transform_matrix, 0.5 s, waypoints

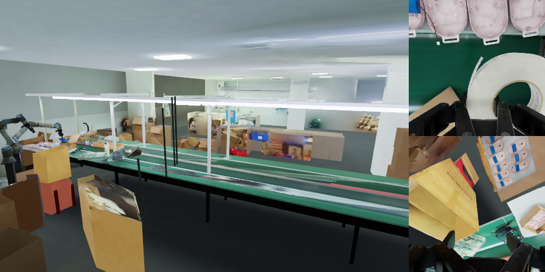R 369 -370 435, 48 -3 -88, 1 100 -3, 88. L 678 795 120, 8 13 -99, -54 84 6, 43. Camera 822 -4599 1074, 51 83 -20, 85 -52 0
right matrix: -0.876 0.014 0.483 0.369 0.000 1.000 -0.029 -0.370 -0.483 -0.025 -0.875 0.435; gripper: 0.088
left matrix: -0.840 -0.536 0.085 0.678 -0.525 0.842 0.126 0.795 -0.139 0.062 -0.988 0.120; gripper: 0.043

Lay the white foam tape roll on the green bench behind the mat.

left matrix: -0.839 -0.538 0.080 0.700 -0.527 0.841 0.124 0.799 -0.134 0.062 -0.989 -0.002; gripper: 0.004
